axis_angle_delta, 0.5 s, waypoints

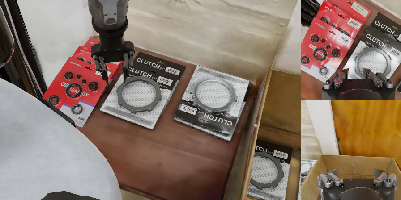R 417 -441 323, 76 32 -57, 39 -92 0, 90. L 367 158 74, 0 1 -100, 74 -68 0, 36. Camera -19 -247 731, 48 37 -80, 62 -79 0

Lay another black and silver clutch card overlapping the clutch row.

left position: 10.0 -17.4 0.0; rotation: -0.06 0.06 1.00 12.5; gripper: 3.1
